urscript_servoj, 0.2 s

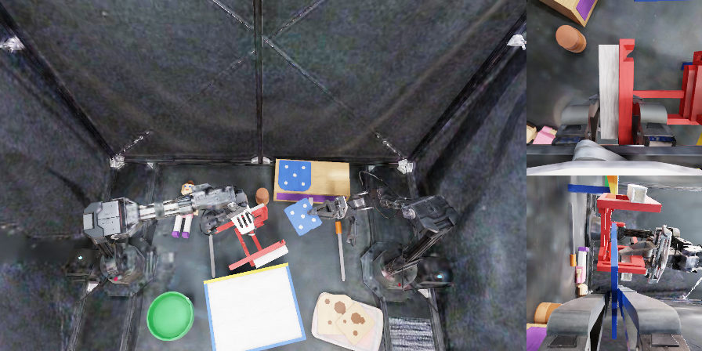R joints -68 5 57 95 86 114, 160 -173 164, -26 97 -2, -7 1 100, 5. L joints 17 11 -4 3 74 168, 133 38 181, 8 -15 -99, -89 -46 0, 29. Camera -231 -23 1260, 43 1 -90, 2 -100 0
servoj([-1.1855, 0.0906, 0.9875, 1.6549, 1.5021, 1.9905]) # right
rq_move(236) # right
servoj([0.2950, 0.1871, -0.0779, 0.0511, 1.2854, 2.9283]) # left
rq_move(144) # left

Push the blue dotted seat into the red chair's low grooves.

servoj([-1.1488, 0.1212, 1.0326, 1.7545, 1.4839, 1.9714]) # right
rq_move(255) # right
rq_move(255) # left
